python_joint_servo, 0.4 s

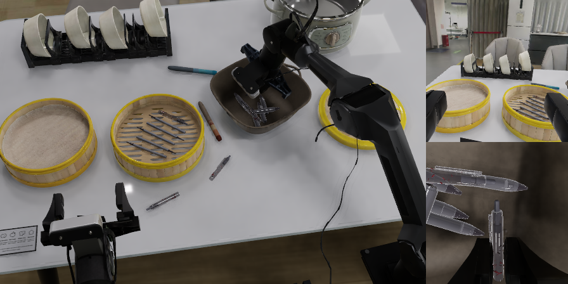R joints 17 142 -130 -1 62 -97, 531 -116 43, 25 8 -96, 83 50 26, 8. L joints -3 3 0 2 3 -6, 182 290 202, 100 0 2, 0 -100 1, 90. Camera -298 165 966, 59 -12 -80, -18 -98 1
right.servo_j([0.293, 2.477, -2.272, -0.026, 1.083, -1.692])
right.gripper.move(0.008)
left.servo_j([-0.051, 0.051, 0.001, 0.040, 0.056, -0.110])
left.gripper.move(0.090)

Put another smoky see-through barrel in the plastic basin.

right.servo_j([0.293, 2.477, -2.275, -0.026, 1.087, -1.692])
right.gripper.move(0.024)
